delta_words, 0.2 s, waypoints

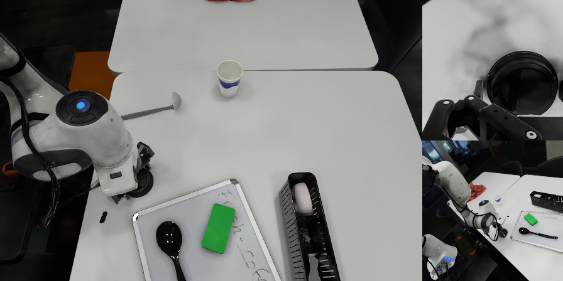R -202 677 228, -1 100 -1, 50 1 87, 88. Camera 682, -1 89 46, 100 1 0

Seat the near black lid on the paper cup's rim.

R right 1 away 2 tipaway 1 tipright 1
